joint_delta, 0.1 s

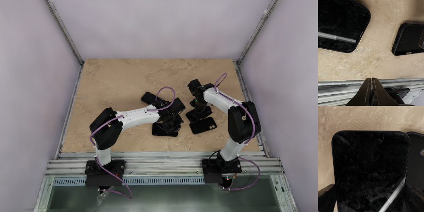R joints 22 99 67 -57 12 81, 298 -221 68, 10 -19 -98, -86 -51 1, 71. L joints -59 106 77 -39 15 -87, 181 -81 93, -4 -45 -89, 44 -81 39, 0. Camera -172 34 970, 49 -1 -87, -1 -100 1

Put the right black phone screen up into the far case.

R519474466478511636490 L500503501500500499500
